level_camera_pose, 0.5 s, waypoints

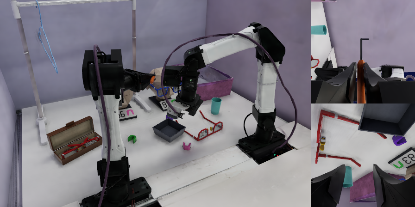R 141 491 814, -2 99 14, -86 -8 50, 43. L -18 363 872, 68 -4 73, -4 -100 -2, 12. Camera 610, 0 49 87, 100 -1 0
R535623454498599514414492550043 L496591468568496573496400498012

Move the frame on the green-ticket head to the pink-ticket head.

R537613493460590483432483571019 L496591468568496573496400498000
